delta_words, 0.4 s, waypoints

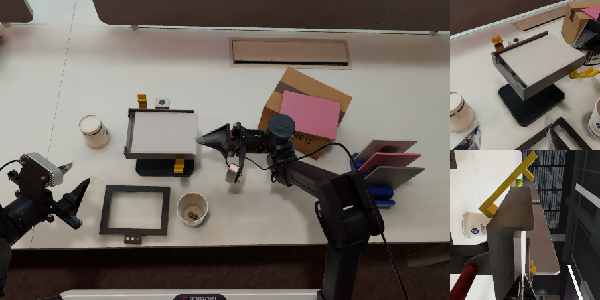R -9 796 381, -100 -1 -1, 1 -100 1, 3. L -246 707 264, 53 38 76, 82 0 -57, 49. Camera 957, 5 91 41, 100 -6 0

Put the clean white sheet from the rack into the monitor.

R left 13 down 2 away 1 tipaway 0 close 1 L right 0 tipaway 0 open 1
